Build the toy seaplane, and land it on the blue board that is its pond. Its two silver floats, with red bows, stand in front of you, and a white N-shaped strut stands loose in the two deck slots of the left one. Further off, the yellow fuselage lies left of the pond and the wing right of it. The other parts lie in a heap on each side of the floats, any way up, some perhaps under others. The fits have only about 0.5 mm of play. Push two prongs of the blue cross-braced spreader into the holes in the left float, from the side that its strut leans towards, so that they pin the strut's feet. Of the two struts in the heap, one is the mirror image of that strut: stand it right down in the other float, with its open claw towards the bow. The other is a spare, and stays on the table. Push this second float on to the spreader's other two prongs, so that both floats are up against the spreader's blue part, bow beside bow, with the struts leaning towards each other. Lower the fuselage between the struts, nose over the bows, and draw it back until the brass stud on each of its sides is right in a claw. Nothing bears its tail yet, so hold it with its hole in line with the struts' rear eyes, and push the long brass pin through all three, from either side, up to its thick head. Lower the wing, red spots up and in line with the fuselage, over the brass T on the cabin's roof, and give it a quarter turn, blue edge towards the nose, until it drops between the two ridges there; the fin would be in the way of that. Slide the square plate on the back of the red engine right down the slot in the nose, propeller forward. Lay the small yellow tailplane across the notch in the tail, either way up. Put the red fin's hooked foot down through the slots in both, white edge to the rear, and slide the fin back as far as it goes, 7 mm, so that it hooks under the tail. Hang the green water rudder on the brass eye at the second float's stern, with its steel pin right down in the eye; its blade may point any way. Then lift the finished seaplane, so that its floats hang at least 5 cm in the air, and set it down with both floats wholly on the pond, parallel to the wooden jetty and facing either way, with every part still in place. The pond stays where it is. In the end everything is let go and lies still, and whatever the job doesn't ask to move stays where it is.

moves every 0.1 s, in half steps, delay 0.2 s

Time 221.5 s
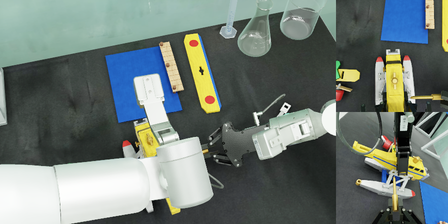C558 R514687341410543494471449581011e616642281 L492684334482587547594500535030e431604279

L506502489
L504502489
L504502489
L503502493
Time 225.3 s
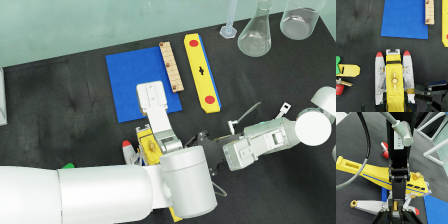C558 R502687336410542493470449581011e611645282 L493684332482587547594500535030e432603279

R493498497
R496498497
R496498497
hold
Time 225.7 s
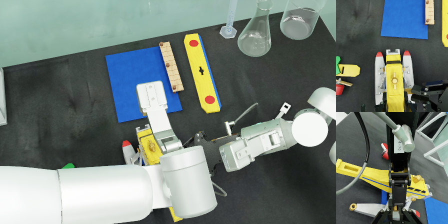C558 R501687336410542493470449581011e611645282 L493684332482587547594500535030e432603279

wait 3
R498498500500500502514 L500500500502498500514
R498498500500500502511 L500500500502498500511
R498500500500500500508 L500500498500500500509
R504502501 L494500501
L494500501
L496500501
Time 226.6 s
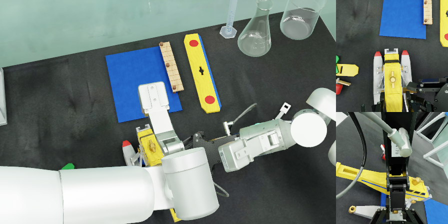C558 R500686336409542493471449581021e610646282 L494684331483586547594499535040e432603280

R504502501
hold
hold
hold
hold
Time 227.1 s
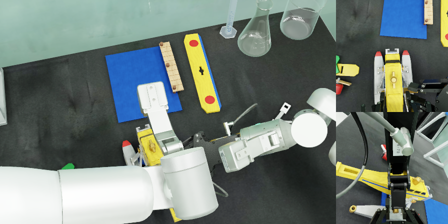C558 R500687336409542493470449581021e611645282 L494684331483587547594500535040e432603279

R508496501 L501492496
R516492503 L503484494
R533486506496500497540 L503466486
R549480509493502495540 L498454479500504498500
R558480517488504490538 L470460474503510494507
R557482521483506485519 L447474470503514493507
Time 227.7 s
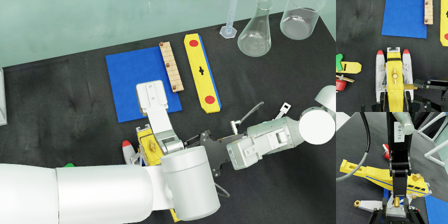C558 R505685336410543492469452582042e613644282 L493680329483587547593499536040e430600279

R537486519488504488507 L455488477501510494505
R533488518490504488500 L454506485501510494500
R537490519485506485500 L445518488501514494500
R545488523483506485500 L428526482501512494500
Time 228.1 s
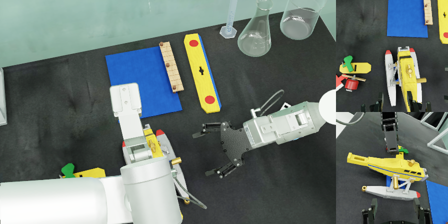C558 R514683338414550490468462587069e617639282 L486675325489587549595495530046e420596272

R543488522485506485500 L432530483501512494500
R543490522485508483500 L432536483501512494500
R541488520485508483500e511462518 L434538485501512494500e448520419
R526492515492506490500e511466516 L457524488498506498500e470520445
